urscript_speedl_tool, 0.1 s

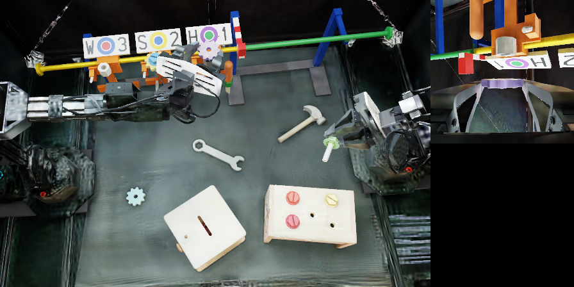R 247 736 306, -78 61 -13, 61 69 -40, 25. L -28 684 505, 36 40 84, -91 -2 40, 50. Camera 1003, -2 93 37, 100 2 0

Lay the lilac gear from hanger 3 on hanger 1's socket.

speedl(in_tool([0.000, 0.000, 0.000, 0.00, 0.00, 0.00]), a=5) # right
rq_move(255) # right
speedl(in_tool([0.000, 0.000, 0.000, 0.00, 0.00, 0.00]), a=5) # left
rq_move(215) # left
